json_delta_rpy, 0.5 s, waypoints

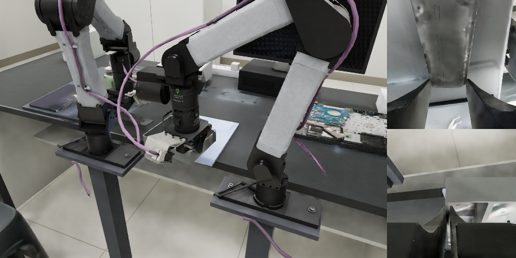R 42 -41 76, 7 -2 -100, 19 98 0, 3. L 191 302 37, -4 -7 -100, -98 18 2, 43. Camera -498 -279 491, 78 36 -52, 42 -91 0

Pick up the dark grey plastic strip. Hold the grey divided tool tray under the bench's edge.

{"right": {"position": {"x": 68.5, "y": 22.6, "z": -7.7}, "rotation": {"roll": -0.3, "pitch": 4.2, "yaw": -8.0}, "grip": 0.00}, "left": {"position": {"x": 3.1, "y": 5.2, "z": -16.8}, "rotation": {"roll": 0.6, "pitch": -0.2, "yaw": 0.3}, "grip": 0.42}}
